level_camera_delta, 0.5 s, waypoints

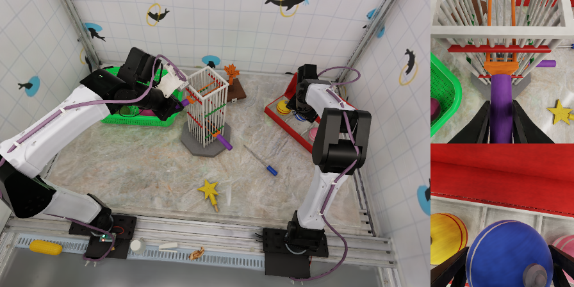R 359 739 597, 32 88 35, 75 -1 -66, 68. L -96 563 472, 51 75 42, 64 0 -77, 18. Camera 829, 2 85 52, 100 -2 0

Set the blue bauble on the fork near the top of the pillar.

R489491500503493501499 L500500500500500500483
